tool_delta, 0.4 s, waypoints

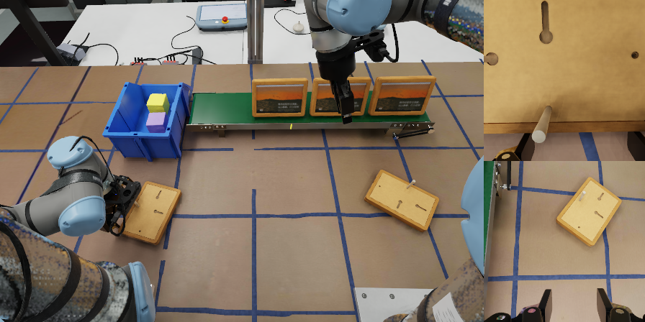R 234 498 470, 33 91 -24, -3 -24 -97, 45. L -371 739 321, 0 100 -1, -29 -1 -96, 88. Camera 746, -3 83 56, 100 4 0

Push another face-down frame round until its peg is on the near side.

R522529541505516501516 L629505500500500494500
